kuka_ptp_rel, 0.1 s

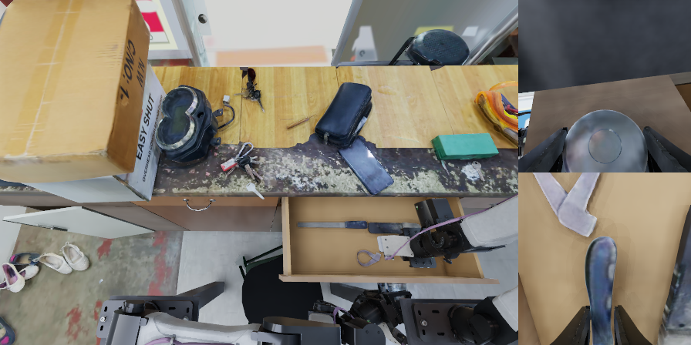R joints 3 120 19 8 0 -86, 155 -330 58, -4 1 -100, 100 -1 -4, 16. L joints -94 173 96 67 -29 89, 40 -279 94, 42 -90 -14, -1 16 -99, 49. Camera 110 90 797, 37 1 -93, 1 -100 -1

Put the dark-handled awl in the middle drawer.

R: PTP_REL {A1 -0.05, A2 1.26, A3 0.30, A4 0.84, A5 0.00, A6 0.02}
R: GRIP(0.0)
L: GRIP(30.0)
